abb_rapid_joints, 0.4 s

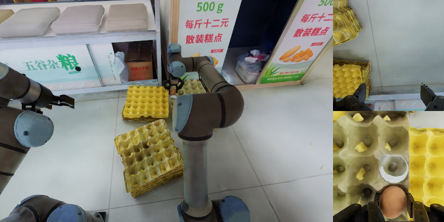R joints 93 -56 67 -101 -90 4, 714 -134 190, 0 0 -100, 0 100 0, 43. L joints 72 -126 112 -104 -83 -15, 379 360 428, 47 -1 -88, 0 100 -1, 87. Camera -110 -49 920, 67 -3 -74, -5 -100 0
T_ROB_R: MoveAbsJ [93.2,-56.1,66.7,-101.3,-90.4,3.8], vmax, fine, tool0;
T_ROB_R: g_MoveTo 42.6;
T_ROB_L: MoveAbsJ [72.3,-125.7,111.6,-103.7,-82.9,-15.3], vmax, fine, tool0;
T_ROB_L: g_MoveTo 87.2;

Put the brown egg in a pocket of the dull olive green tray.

T_ROB_R: MoveAbsJ [93.2,-56.7,63.8,-97.5,-90.4,3.8], vmax, fine, tool0;
T_ROB_R: g_MoveTo 2.8;
T_ROB_L: g_MoveTo 87.3;
